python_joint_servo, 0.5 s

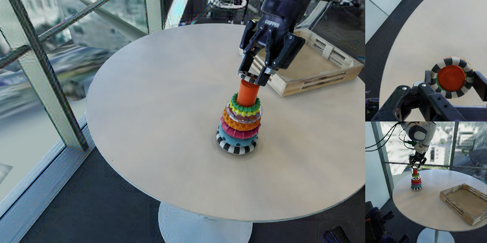R joints 7 18 1 -110 30 121 93, 576 177 207, -12 42 -90, 97 -14 -20, 60. Camera 285 501 500, 61 -34 -72, -49 -87 0
arm.servo_j([0.119, 0.312, 0.025, -1.927, 0.518, 2.107, 1.627])
arm.gripper.move(0.060)

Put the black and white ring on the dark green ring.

arm.servo_j([0.219, 0.285, 0.009, -1.990, 0.282, 2.257, 1.824])
arm.gripper.move(0.020)
